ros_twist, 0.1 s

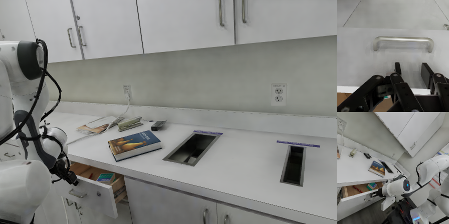R 407 361 -71, 40 -4 -91, 2 100 -3, 36. Camera -144 -560 506, 81 51 -28, 50 -86 -11

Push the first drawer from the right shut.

twist: {linear: {x: 0.119, y: -0.002, z: 0.001}, angular: {x: -0.01, y: -0.15, z: -0.01}}
gripper: {position: 0.035}
